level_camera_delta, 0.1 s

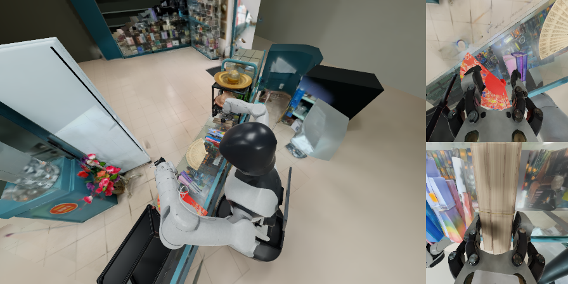R 93 972 977, -16 98 8, 40 -1 92, 72. L -309 883 359, -20 94 28, 81 -1 58, 60. Camera 1041, -1 80 60, 100 1 0

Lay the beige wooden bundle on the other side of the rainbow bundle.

R501517503500500500459 L500500500500500500501
